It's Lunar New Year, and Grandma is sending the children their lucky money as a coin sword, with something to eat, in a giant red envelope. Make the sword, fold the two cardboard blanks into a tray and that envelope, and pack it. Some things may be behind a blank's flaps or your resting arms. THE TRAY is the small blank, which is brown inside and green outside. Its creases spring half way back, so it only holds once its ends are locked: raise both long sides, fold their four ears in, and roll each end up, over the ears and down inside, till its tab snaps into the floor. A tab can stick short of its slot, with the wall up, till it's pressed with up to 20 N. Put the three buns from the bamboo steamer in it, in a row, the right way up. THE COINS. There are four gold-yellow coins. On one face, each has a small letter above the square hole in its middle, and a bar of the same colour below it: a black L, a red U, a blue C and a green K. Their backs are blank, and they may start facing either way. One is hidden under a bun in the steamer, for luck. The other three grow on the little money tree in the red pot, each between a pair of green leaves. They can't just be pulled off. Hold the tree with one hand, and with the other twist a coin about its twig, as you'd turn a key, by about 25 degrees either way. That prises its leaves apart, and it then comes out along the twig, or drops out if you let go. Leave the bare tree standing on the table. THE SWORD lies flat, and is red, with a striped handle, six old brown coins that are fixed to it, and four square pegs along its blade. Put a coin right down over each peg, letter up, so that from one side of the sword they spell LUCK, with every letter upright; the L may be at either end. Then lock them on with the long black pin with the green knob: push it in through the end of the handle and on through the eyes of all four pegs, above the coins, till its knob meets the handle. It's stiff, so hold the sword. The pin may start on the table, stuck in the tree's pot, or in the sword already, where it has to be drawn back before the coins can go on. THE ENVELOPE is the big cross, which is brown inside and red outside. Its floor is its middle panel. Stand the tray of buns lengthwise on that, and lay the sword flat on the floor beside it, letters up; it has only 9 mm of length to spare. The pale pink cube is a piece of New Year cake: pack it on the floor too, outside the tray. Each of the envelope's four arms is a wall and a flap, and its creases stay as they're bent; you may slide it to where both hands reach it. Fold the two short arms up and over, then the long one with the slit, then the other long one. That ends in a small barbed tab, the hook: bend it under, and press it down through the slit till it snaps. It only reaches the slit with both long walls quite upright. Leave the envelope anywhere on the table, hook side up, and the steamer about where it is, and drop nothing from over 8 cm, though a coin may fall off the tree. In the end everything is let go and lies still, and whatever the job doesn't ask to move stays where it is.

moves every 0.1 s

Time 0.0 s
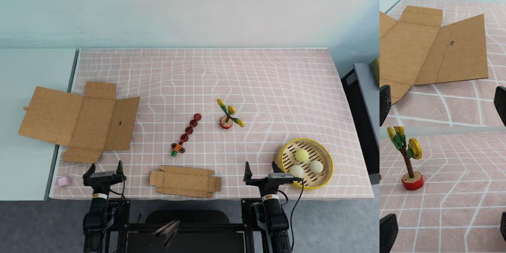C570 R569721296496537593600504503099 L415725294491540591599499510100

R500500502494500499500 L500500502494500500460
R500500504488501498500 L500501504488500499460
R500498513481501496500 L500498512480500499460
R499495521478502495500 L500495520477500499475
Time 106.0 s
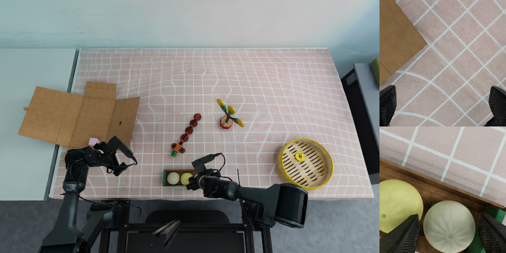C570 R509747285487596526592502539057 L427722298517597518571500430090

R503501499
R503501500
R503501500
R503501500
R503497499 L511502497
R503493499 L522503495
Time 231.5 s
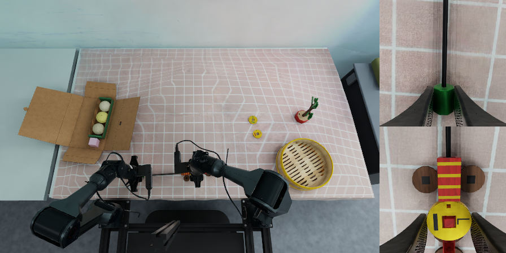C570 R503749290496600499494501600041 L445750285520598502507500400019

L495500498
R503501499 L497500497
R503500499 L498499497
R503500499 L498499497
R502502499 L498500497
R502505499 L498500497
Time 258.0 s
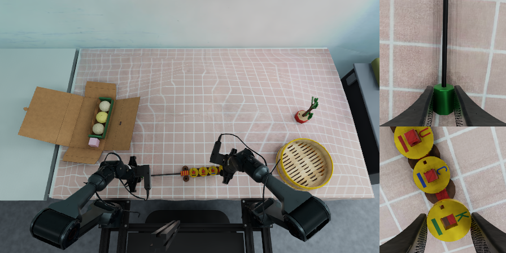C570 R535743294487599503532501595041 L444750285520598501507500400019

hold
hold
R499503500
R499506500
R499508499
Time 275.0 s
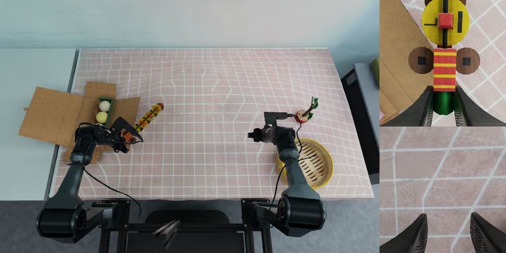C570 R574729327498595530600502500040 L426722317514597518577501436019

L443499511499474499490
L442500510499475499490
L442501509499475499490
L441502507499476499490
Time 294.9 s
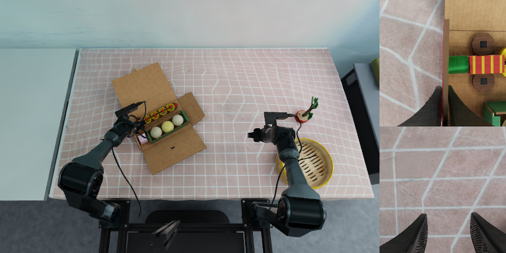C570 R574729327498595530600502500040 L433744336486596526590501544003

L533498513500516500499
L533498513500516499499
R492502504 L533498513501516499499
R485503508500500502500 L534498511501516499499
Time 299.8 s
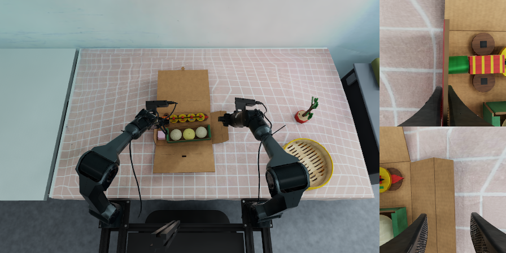C570 R542736346480593530598521501040 L458744345499596529600501502003

R495521503
R495524501500498501500 L500502500
R495525500
R495525500500498500500
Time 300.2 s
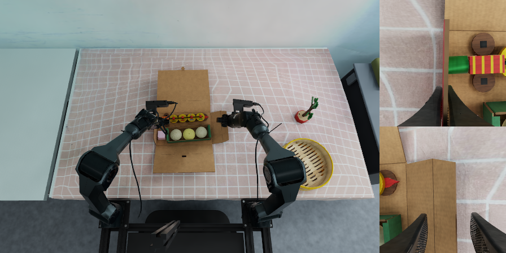C570 R541742348479593531598522502040 L458744345499596529600501502003

R496518499
R498511497
R493505496
R488504496
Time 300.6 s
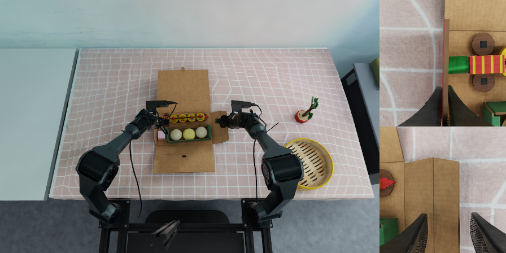C570 R540746348478593531598522503040 L458744345499596529600501502003

R486503496
R487503497
R490495498500500502500
R489489498500499504500
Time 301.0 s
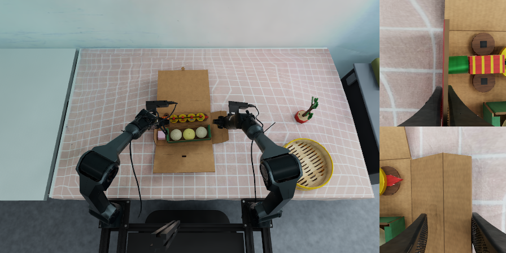C570 R537746347478593530598522502040 L458745345499596529600501502003

R485485498500498507500
R480480498500498509500
R476481498500499509500
R473485497500499507500
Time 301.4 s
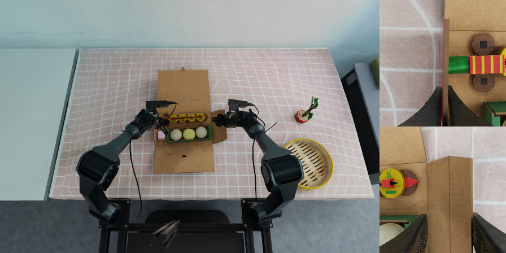C570 R534742348472591530596529502040 L458745345499596529600501502003

R472492495500499502500
R472497495500499497500
R476503496500500491500
R481508497500500486500
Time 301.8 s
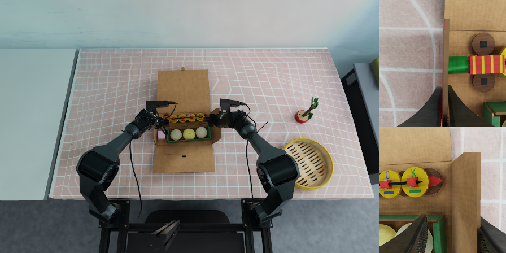C570 R525741348475592531597525503040 L458745345499596529600501502003

R485512497500500483500
R488512497500500482500
R492509497500500484500
R494507498500501487500
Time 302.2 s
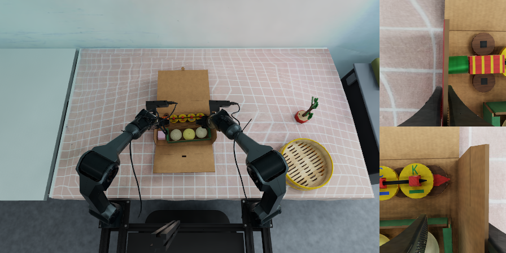C570 R521744347493595531600507503040 L458745345499596529600501502003

R499505498500500492490
R502503498500500496490
R504502498499500498486
R504502498499500499490
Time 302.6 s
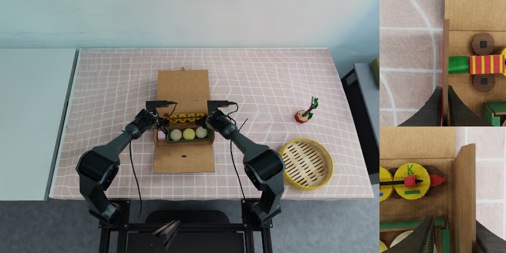C570 R522744347498595531600502502024 L458745345499596529600501502003

R505502498499499500486
R505502498500499500489
R503502497500499500495
R501501497
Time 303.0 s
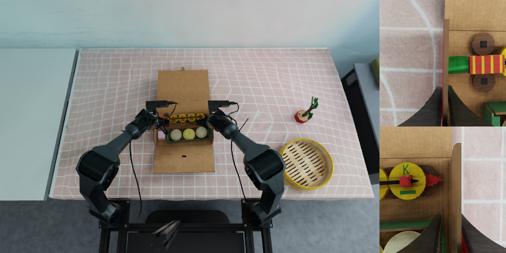C570 R523745347498595531600501503012 L458745345499596529600501502003

R500501497500500500487
R501501497500500500487
R498500497
R497500497
R497500497
R497500497
R497500497
R497500497
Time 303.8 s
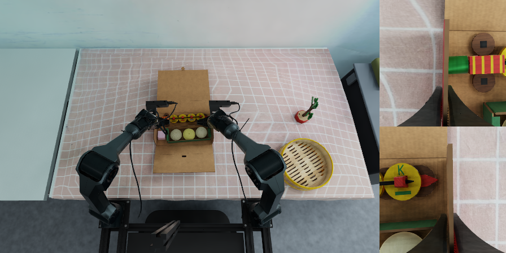C570 R524745348499595531600501502002 L458745345499596530600501502003

R497500497
R497500498500499501522 L500500500500500500523
R497500499500499500522 L500500500500500500523
R498500499500499500514 L500499500500500500514
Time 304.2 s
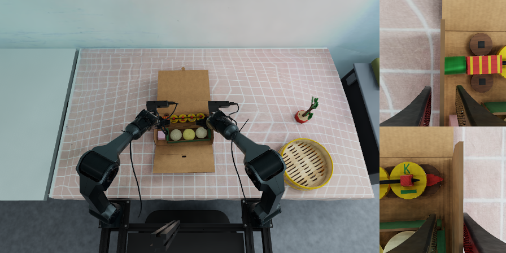C570 R523745347498595531600502503022 L459745345499595530600500501023

R502500500 L498499500
R504500500 L497500499
R504500500 L498500499
R504500500 L498499500
R504500500 L498499500
R504500500 L498499500
R505493501499501503509 L497493501500499497509
R505487502499501506509 L497486501500499493509
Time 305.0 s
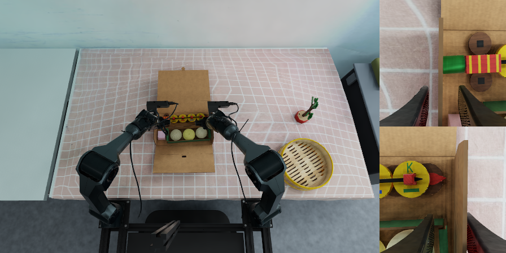C570 R523744347496595531600503504029 L459744344501595530600499501030

R505481503499501509500 L497481502500499491500
R505479504499501510500 L496478503500498490500
R504478504499500510500 L496477504500498490500
R504478504499500509500 L496477504500498490500
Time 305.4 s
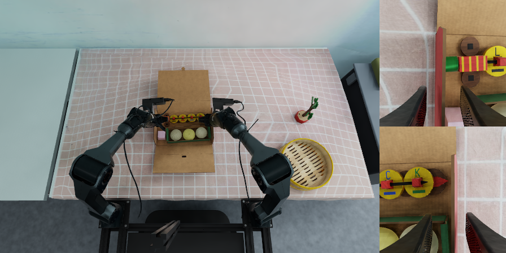C570 R523738347485594530599515503031 L459739345511595530599488502032

R503484503500500506500 L496482503500498493500
R502489504500500503500 L497488501500499496500
R501493504 L497493500
R502495503 L497495500
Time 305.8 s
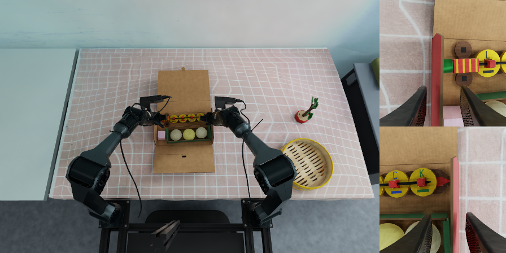C570 R523736347482594530598518503031 L459736346515594531599483502032

R502495503 L496495500
R502495504 L496495500
R502495504 L496495500
R502495504 L496496500
R502496504 L496496500
R502496504 L496495500
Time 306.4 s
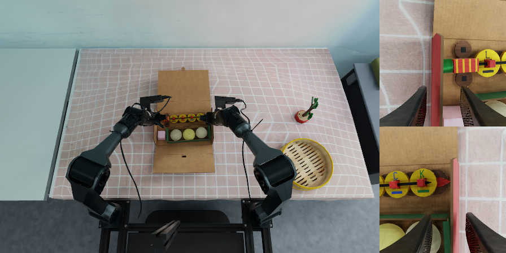C570 R523736348482594530598518503031 L459736346516594531599483501032

R502497503 L496495500
R502497502 L496495500
R502497502 L496495500
R501498502 L496495500
R500497502 L497496500
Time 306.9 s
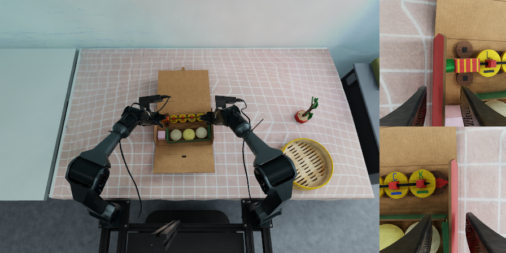C570 R524735348482594530598518503031 L459736346515594530599483502032

R500498501 L498497500
R501498501
R501498501
R501498501
R501498501
R501498501
R501498501
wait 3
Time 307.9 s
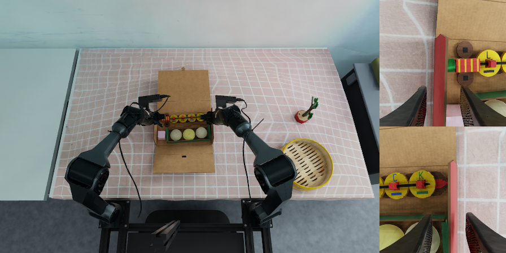C570 R524735348482594530598518503031 L458735346516594530598483503032

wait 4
R494499497500501501500 L507500497500500499500
R488498494500501502500 L513500495500500498500
R483498494500501503500 L517499496500500497500
R480498495500501504500 L521499497500500497500
R481499497500500505500 L521499498500500495500
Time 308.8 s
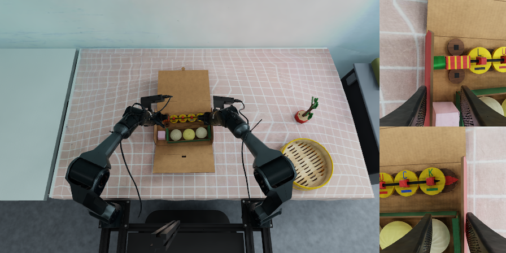C570 R521734347480593530598520502031 L461734345517594530598481503032

R481500499500500506500 L520500500500500494500
R480503500501500506500 L519504500500500494500
R478505500501500506500 L521506501501501494500
R479510500501499505500 L520511501501501496500
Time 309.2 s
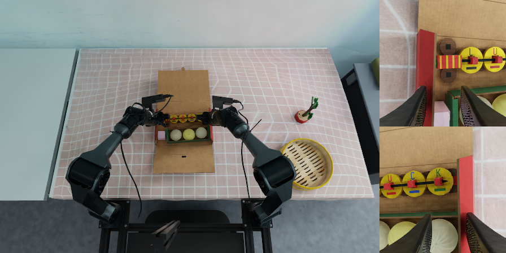C570 R518734347477593530597524501032 L464734345521593530597477504032

R481514499501499503500 L519515501501501497500
R484518499 L516518501
R488521498 L512521500
R491523497 L509522499
